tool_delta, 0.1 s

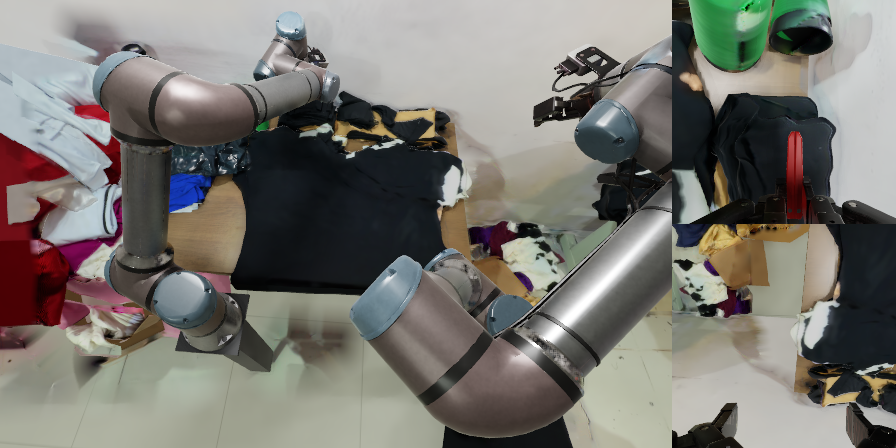R 468 532 535, 4 88 48, -100 1 6, 87. L -104 843 959, 1 96 27, 7 -27 96, 14. Camera 961, 1 88 48, 100 -2 0

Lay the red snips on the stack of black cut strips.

R500500500500500500501 L498501504500500500486
